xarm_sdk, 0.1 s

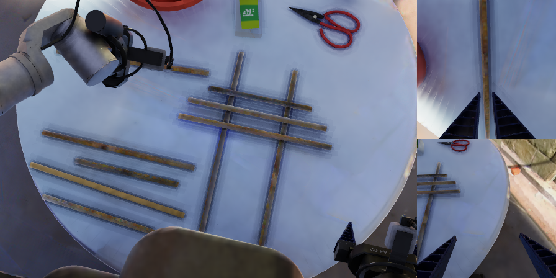R 244 -315 131, 71 0 -71, 1 -100 0, 103. L 498 243 44, 28 -13 -95, -96 -6 -27, 21. Camera 136 -15 1143, 21 5 -98, 21 -98 0
right.set_servo_cartesian([244.1, -314.5, 130.8, 179.9, -45.0, 0.5])
right.set_gripper_position(847)
left.set_servo_cartesian([498.0, 242.8, 44.5, -163.9, -7.9, -88.6])
left.set_gripper_position(172)

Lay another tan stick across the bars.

right.set_servo_cartesian([244.1, -314.4, 130.9, 179.9, -45.0, 0.5])
right.set_gripper_position(848)
left.set_servo_cartesian([499.5, 242.2, 43.1, -163.8, -8.1, -88.5])
left.set_gripper_position(174)
